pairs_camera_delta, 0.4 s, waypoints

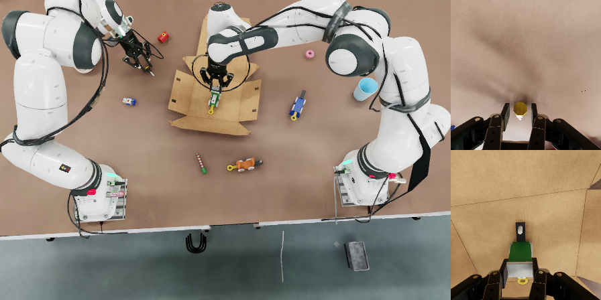R -41 -259 1216, -7 61 79, 97 23 -9, 38. L -362 -381 1305, 36 60 71, 71 -67 20, 35. Camera 1139, -1 -31 -95

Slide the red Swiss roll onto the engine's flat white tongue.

R: position x=+0 y=+0 z=+0 rotation rx=+0.0 ry=+0.0 rz=-0.1 grip=-37 | L: position x=-17 y=-27 z=-33 rotation rx=+0.0 ry=-0.1 rz=+0.1 grip=-1
